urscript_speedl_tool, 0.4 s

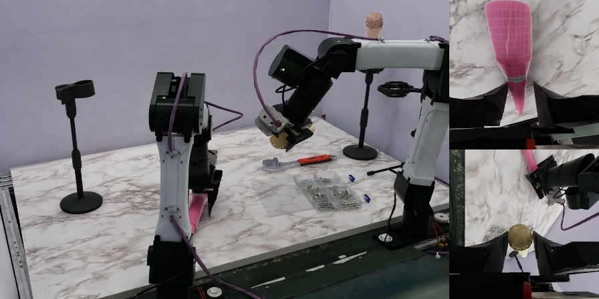R 126 450 1115, -49 86 18, -69 -50 52, 50. L -68 655 1156, 4 97 23, 99 0 -14, 55. Camera 671, 0 39 92, 100 0 0

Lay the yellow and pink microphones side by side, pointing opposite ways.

speedl(in_tool([0.012, 0.005, 0.005, 0.04, 0.00, -0.04]), a=5) # right
rq_move(231) # right
speedl(in_tool([-0.010, -0.028, -0.124, 0.04, -0.01, -0.10]), a=5) # left
rq_move(91) # left
